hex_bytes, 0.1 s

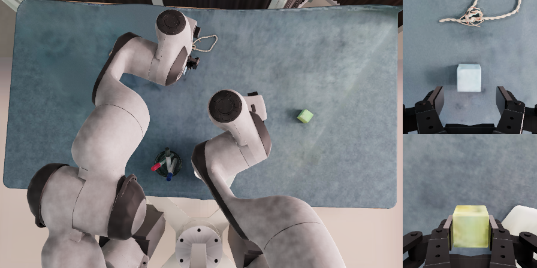R 99 990 118, 16 99 3, 20 0 -98, 32. L -73 1080 323, 0 100 0, 94 0 -35, 57. Camera 1170, 0 100 8, 100 0 0

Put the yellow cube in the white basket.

7CE88F79680381F7F2FFE800800800800800800525
